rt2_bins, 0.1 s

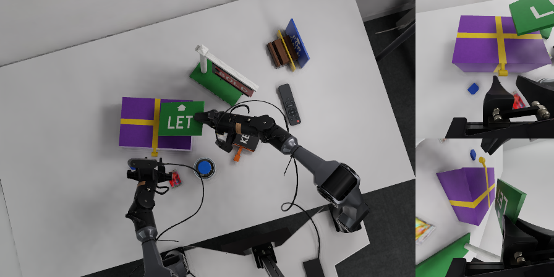R 424 86 178, 45 81 -38, 22 31 93, 6. L 337 267 104, 60 -21 -77, -32 -95 1, 41. Camera 223 105 1470, 10 -2 -99, -27 -96 -1

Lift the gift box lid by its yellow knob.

0 130 123 136 139 134 120 255 132 127 123 127 128 128 153
